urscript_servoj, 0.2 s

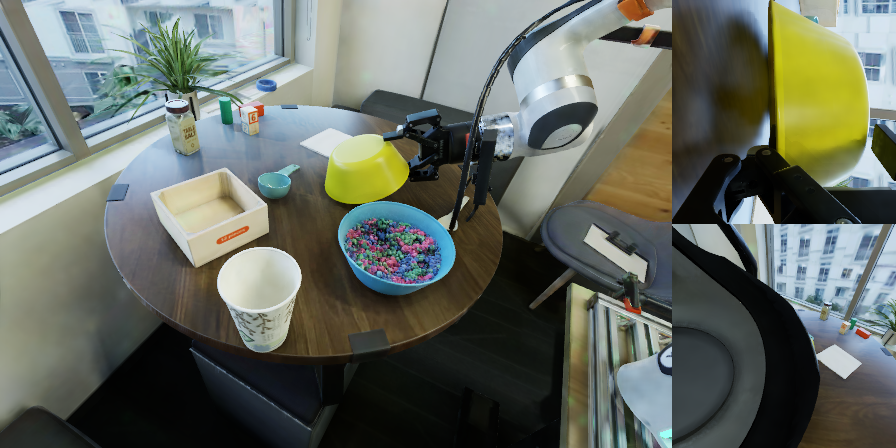R joints -19 1 2 -141 118 129 -59, 605 -36 82, 83 48 -28, 23 15 96, 68. Camera 422 512 396, 33 -66 -67, -85 -52 10
servoj([-0.3246, 0.0235, 0.0399, -2.4545, 2.0606, 2.2548, -1.0210])
rq_move(57)

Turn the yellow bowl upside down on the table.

servoj([-0.3046, -0.0049, 0.0595, -2.4498, 1.9670, 2.3897, -0.9119])
rq_move(0)
